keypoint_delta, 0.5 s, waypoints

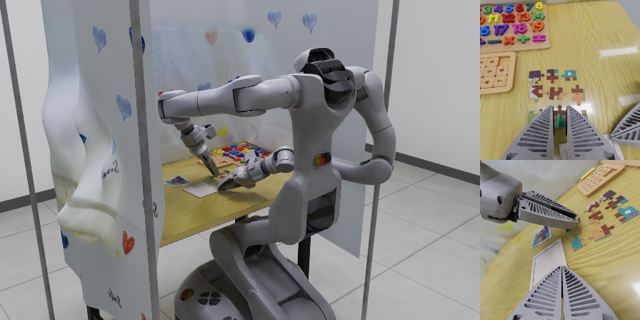R -81 792 1848, -74 52 43, 67 60 43, 0. L -107 772 1960, 41 87 27, 53 1 -85, 22. Camera 810, 0 34 94, 100 0 0

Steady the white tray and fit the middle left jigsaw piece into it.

R502504499501502499502502499 L454492404471512507467512492
